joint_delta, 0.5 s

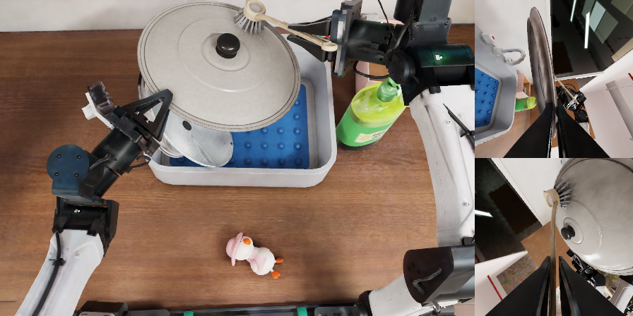R joints 3 99 105 -39 -58 95, 433 -89 392, 41 87 -28, -61 3 -79, 14. L joints -5 67 35 41 35 -89, 357 120 329, 76 -64 12, -15 0 99, 5. Camera 31 16 894, 36 -2 -93, -3 -100 1

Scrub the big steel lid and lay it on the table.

R755437475579774686486 L500501501505509505495
